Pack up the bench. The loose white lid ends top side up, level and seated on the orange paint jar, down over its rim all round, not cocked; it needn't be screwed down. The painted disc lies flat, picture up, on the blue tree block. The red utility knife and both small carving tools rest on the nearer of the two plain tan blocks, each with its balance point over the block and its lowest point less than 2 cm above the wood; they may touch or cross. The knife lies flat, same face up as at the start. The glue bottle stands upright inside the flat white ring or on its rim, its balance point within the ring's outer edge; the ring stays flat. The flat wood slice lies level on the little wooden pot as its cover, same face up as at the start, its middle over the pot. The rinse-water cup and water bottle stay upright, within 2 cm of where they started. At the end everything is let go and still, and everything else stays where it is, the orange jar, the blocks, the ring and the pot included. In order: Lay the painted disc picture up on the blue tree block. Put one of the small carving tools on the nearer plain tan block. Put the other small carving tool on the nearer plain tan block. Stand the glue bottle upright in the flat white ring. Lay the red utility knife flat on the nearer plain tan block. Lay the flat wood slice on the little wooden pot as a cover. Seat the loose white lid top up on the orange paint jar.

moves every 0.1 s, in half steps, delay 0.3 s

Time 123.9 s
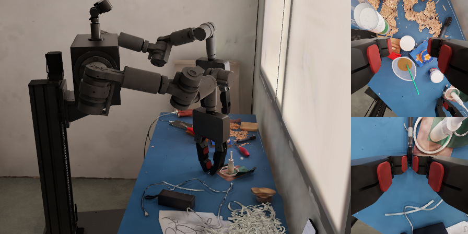C520 R540720667504600504568500426020e504613601 L556685772512599511575498434106e485599787

hold
R500500500500500500510
hold
hold
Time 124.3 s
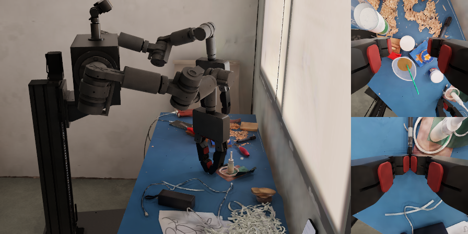C520 R540720667504600504568500426021e504613601 L556685772512599511575498434106e485599787

R500500500500500500505
hold
hold
hold
